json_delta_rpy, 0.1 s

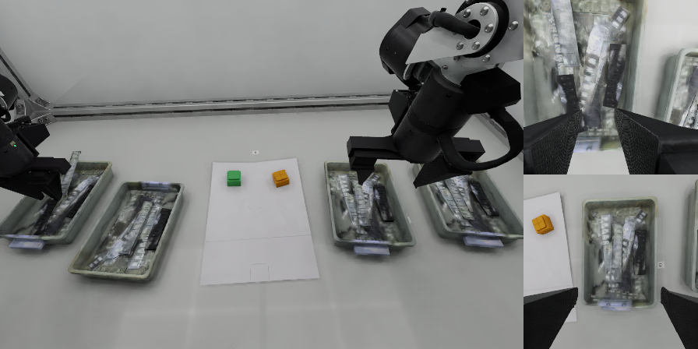R 302 -225 148, 17 -2 -99, -11 -99 0, 87. L 357 398 77, 1 1 -100, -4 -100 -1, 37. Camera 35 -21 456, 69 0 -73, -3 -100 -3

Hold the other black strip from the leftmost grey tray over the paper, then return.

{"right": {"grip": 1.00}, "left": {"position": {"x": 0.1, "y": 2.6, "z": 0.8}, "rotation": {"roll": 0.1, "pitch": -0.2, "yaw": 0.6}, "grip": 0.43}}
